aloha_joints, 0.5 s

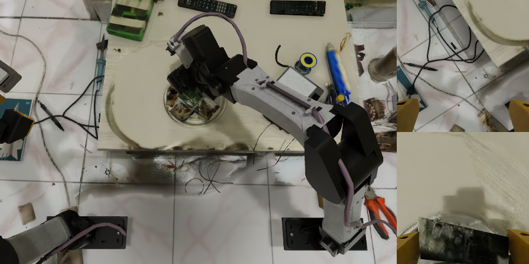R joints 39 124 95 -21 -2 -3, 430 53 77, 46 43 -78, 69 -73 1, 72. L joints 30 82 86 -84 21 63, 258 393 228, 32 -22 -92, -56 -83 0, 77. Camera 83 16 743, 25 0 -97, 1 -100 0
[0.523, 1.434, 1.499, -1.467, 0.364, 1.097, 0.82, 0.687, 2.171, 1.650, -0.370, -0.026, -0.060, 0.77]

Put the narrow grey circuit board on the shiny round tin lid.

[0.523, 1.434, 1.499, -1.467, 0.364, 1.097, 0.82, 0.688, 2.230, 1.634, -0.328, -0.029, -0.068, 0.34]
